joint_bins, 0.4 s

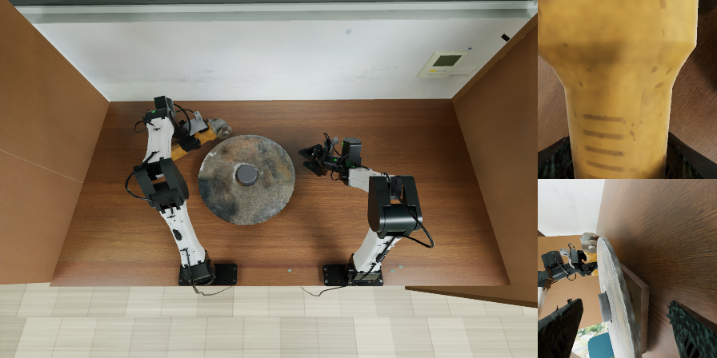R joints 1 113 54 18 -57 53, 422 -100 82, 39 84 -37, -16 -34 -93, 77. L joints 15 137 121 -61 15 70, 511 345 65, 27 -19 -94, -82 -56 -12, 61. Camera 10 31 897, 37 1 -93, 0 -100 -1

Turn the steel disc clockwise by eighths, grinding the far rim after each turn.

128 128 128 128 128 128 211 142 106 93 147 117 91 53
